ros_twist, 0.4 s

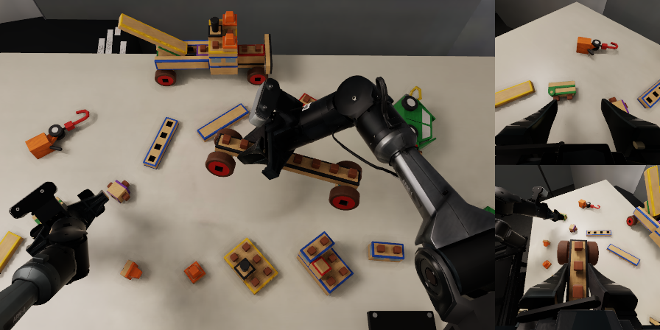R 353 -3 211, 2 72 -70, 95 -23 -22, 31. L 287 350 71, 56 37 -74, 64 -77 10, 77. Camera 9 5 865, 43 -1 -90, 0 -100 1

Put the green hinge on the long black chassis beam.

right_twist: {linear: {x: -0.091, y: 0.023, z: -0.248}, angular: {x: -0.15, y: -0.35, z: 0.92}}
right_gripper: {position: 0.019}
left_twist: {linear: {x: 0.001, y: 0.035, z: -0.046}, angular: {x: 0.08, y: 0.06, z: 0.08}}
left_gripper: {position: 0.079}
